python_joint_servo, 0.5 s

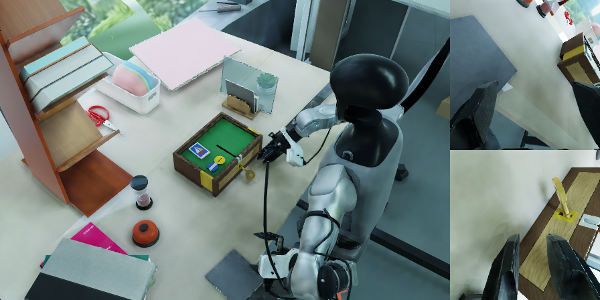R joints -23 -50 41 -23 -44 -6 37, 253 -33 36, 42 63 -65, 36 54 76, 26. L joints 33 80 -81 -38 -94 -91 -15, 104 239 68, 92 4 -38, 31 -66 69, 70. Camera -129 679 1012, 38 -52 -76, -81 -59 0
right.servo_j([-0.406, -0.878, 0.714, -0.404, -0.765, -0.109, 0.643])
right.gripper.move(0.026)
left.servo_j([0.571, 1.396, -1.415, -0.669, -1.634, -1.587, -0.258])
left.gripper.move(0.070)

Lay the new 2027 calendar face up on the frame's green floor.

left.servo_j([1.213, 0.478, -0.188, -0.077, -1.962, -0.284, -1.275])
